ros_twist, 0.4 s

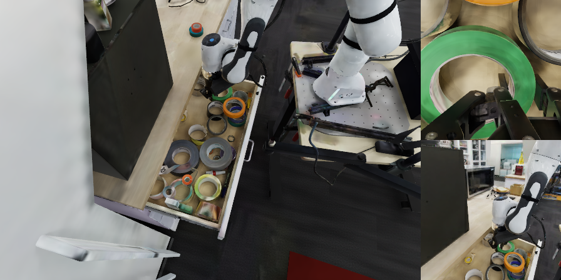R 520 8 -125, -3 0 -100, 77 64 -2, 26. Camera 479 715 798, 4 -45 -89, -100 -8 0

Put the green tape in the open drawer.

twist: {linear: {x: -0.005, y: 0.000, z: 0.001}, angular: {x: 0.01, y: -0.01, z: 0.01}}
gripper: {position: 0.044}
